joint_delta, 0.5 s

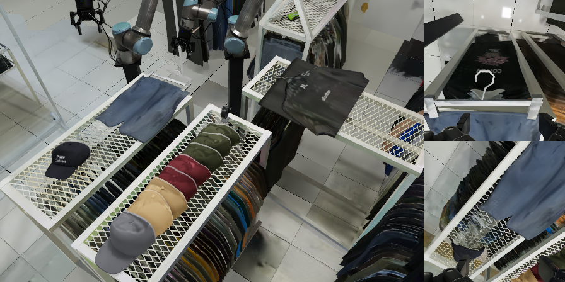R joints 45 -126 109 -96 -69 -42, 385 -408 425, 49 1 -87, -2 100 0, 88. L joints -12 -111 148 -139 -62 -66, 186 -6 117, 42 -28 -87, 55 84 0, 87. Camera 1815 83 1309, -63 3 -77, 8 100 -3

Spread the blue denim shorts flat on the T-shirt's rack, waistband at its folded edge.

L454627536358508456500
